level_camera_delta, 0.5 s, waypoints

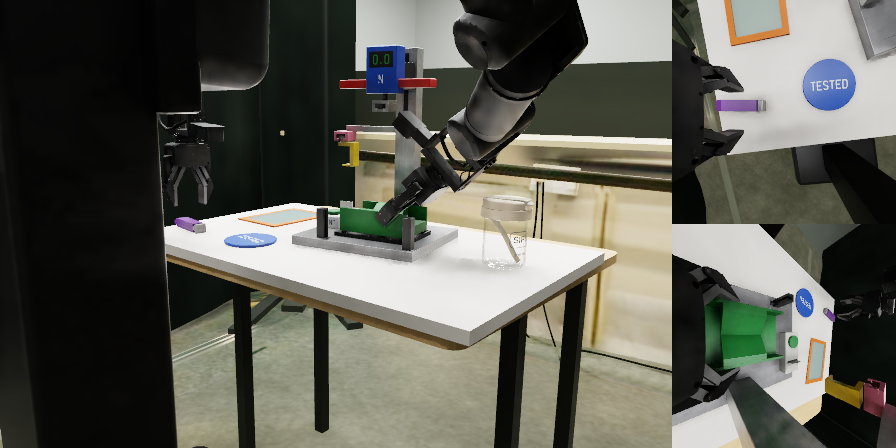R 104 221 1091, -60 70 38, 53 0 85, 92. L -313 210 1221, -2 100 -3, -77 -4 -63, 60. Camera 276, 0 21 98, 100 0 0

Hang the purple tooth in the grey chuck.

R500501500500500500486 L500500506502501500499
